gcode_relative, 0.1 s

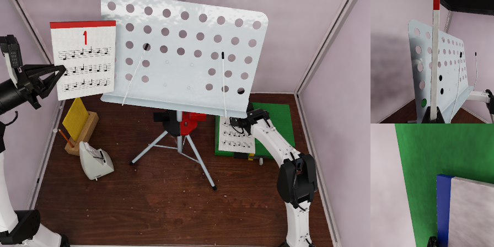R 550 -235 146, 69 -6 -72, -72 8 -69, 0. L 319 272 631, 57 -82 9, -81 -55 20, 5. Camera -123 -12 1113, 53 0 -85, 1 -100 1

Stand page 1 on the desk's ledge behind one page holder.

T2 G91 G1 X0.7 Y-0.2 Z-0.2 A0.0 B0.2 C0.0 S0.0
